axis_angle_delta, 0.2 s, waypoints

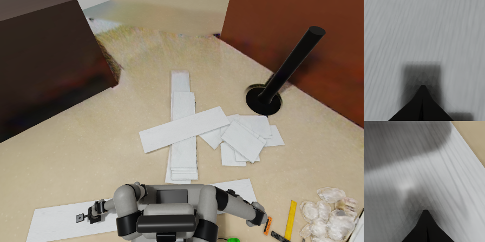R 128 -362 20, 23 70 -67, 95 -31 1, 0. L 10 565 20, -19 59 -78, 95 31 0, 0. Camera 34 -36 1331, 49 -3 -87, -2 -100 2

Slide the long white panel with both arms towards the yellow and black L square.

right position: -0.1 -1.2 -0.2; rotation: -0.41 0.42 -0.81 0.8
left position: 0.5 -2.4 -1.0; rotation: -0.93 -0.26 0.27 2.2
